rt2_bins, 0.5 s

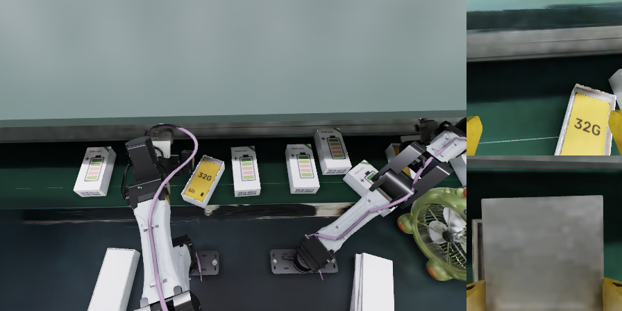R 346 -630 96, 48 -25 -84, -9 -97 23, 77. L 273 218 217, 80 -4 -59, -4 -100 2, 94. Camera -138 28 849, 54 0 -84, -2 -100 -1

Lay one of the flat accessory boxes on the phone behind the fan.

0 128 140 117 130 129 129 156 128 128 128 128 128 128 0
